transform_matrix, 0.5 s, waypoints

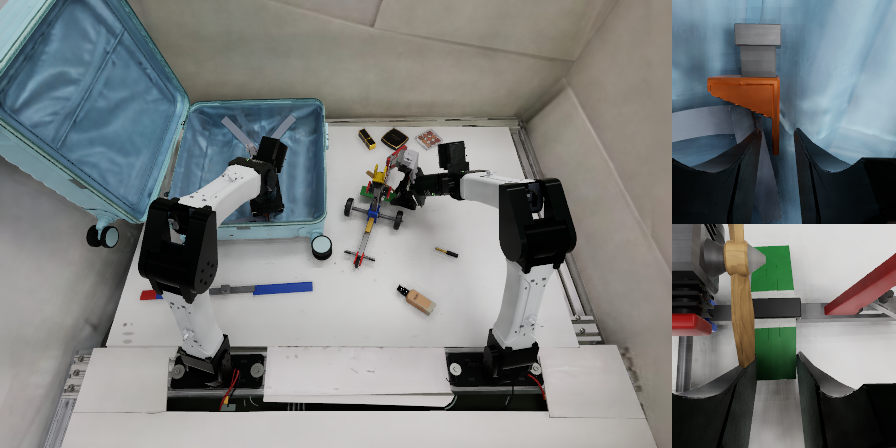R 451 -125 34, 28 82 -51, 94 -33 0, 32. L 390 226 54, 39 17 -90, 21 -97 -9, 28. Camera -115 39 850, 51 0 -86, -1 -100 -1
right matrix: 0.170 0.944 0.283 0.451 0.476 -0.330 0.815 -0.125 0.863 -0.004 -0.506 0.034; gripper: 0.032
left matrix: 0.895 0.214 0.391 0.390 0.159 -0.973 0.168 0.226 0.416 -0.089 -0.905 0.054; gripper: 0.028

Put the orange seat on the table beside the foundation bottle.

right matrix: 0.172 0.943 0.284 0.451 0.477 -0.331 0.814 -0.125 0.862 -0.004 -0.507 0.033; gripper: 0.021
left matrix: 0.897 0.207 0.390 0.389 0.149 -0.973 0.174 0.227 0.415 -0.098 -0.904 0.052; gripper: 0.027
